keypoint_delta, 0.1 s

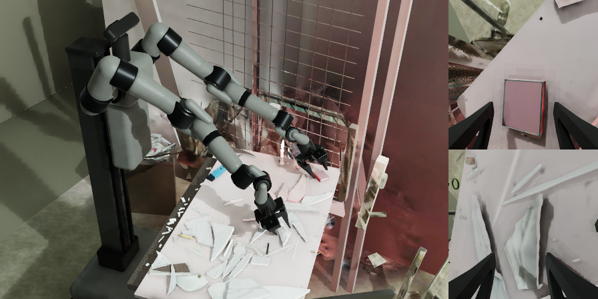R 189 1203 1299, 51 85 -12, -86 50 -13, 47. L 359 1205 1612, 48 84 -25, -83 34 -44, 56. Camera 1231, 0 56 83, 100 0 0

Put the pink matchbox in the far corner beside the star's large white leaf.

R499502501504496498496501497 L500499499497501498504498503
